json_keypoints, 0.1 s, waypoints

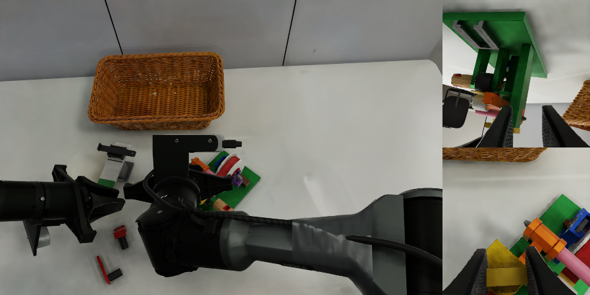R 285 60 144, 73 -1 -69, 0 -100 1, 24. L 251 181 119, 22 -72 -66, 85 47 -23, 19. Camera -1 15 684, 52 -4 -85, -9 -100 0
{"right": {"points": [197.7, 61.2, 226.9, 284.9, 81.6, 144.1, 284.8, 38.0, 144.7]}, "left": {"points": [223.8, 267.8, 197.3, 266.9, 190.3, 114.2, 234.1, 172.1, 123.1]}}

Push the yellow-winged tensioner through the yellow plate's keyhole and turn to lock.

{"right": {"points": [198.3, 62.6, 225.6, 284.9, 86.8, 142.0, 284.1, 34.8, 142.3]}, "left": {"points": [223.3, 267.6, 196.6, 266.3, 189.3, 114.2, 234.1, 171.3, 123.3]}}
